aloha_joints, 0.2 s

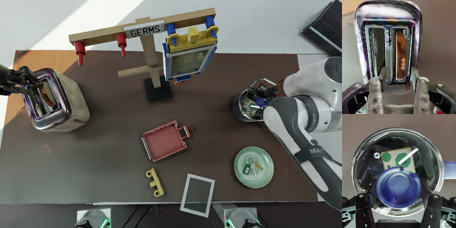R joints 14 12 -15 -106 -5 121 45, 623 -421 137, 4 -12 -99, -66 -74 7, 64. L joints -7 14 12 -85 -4 100 -18, 635 490 257, 0 1 -100, 47 -88 -1, 46. Camera 470 4 763, 15 -2 -99, 0 -100 2
[-0.122, 0.252, 0.217, -1.480, -0.063, 1.741, -0.323, 0.52, 0.245, 0.218, -0.270, -1.859, -0.084, 2.112, 0.778, 0.72]

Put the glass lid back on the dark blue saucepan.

[-0.122, 0.252, 0.217, -1.480, -0.063, 1.741, -0.323, 0.52, 0.244, 0.218, -0.270, -1.858, -0.084, 2.112, 0.778, 0.33]
